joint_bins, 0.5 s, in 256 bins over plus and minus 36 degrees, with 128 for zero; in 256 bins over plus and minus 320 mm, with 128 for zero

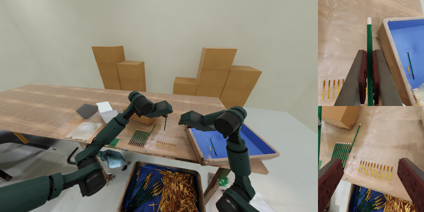R joints 149 -112 66 98 6 -110 -134, 587 -146 212, 59 38 -71, 2 -89 -46, 51. L joints -142 -118 132 -76 -8 83 -50, 664 -43 218, 49 -50 -71, -23 -87 45, 4. Base. Camera 154 0 611, 85 0 -53, 0 -100 0

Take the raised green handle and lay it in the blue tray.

134 110 130 119 130 156 138 147 124 114 121 124 137 116 105 0 128 128 128
